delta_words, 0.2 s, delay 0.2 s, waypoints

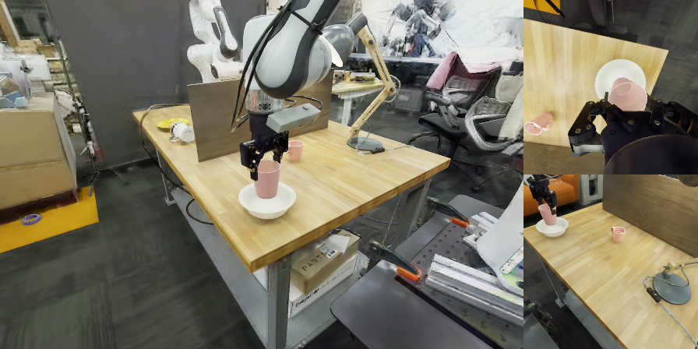R 5 315 582, 1 100 0, -73 0 -69, 76. Camera 436, -1 48 88, 100 2 0

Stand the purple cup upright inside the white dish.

R right 2 down 46 away 5 tipaway 0 close 40
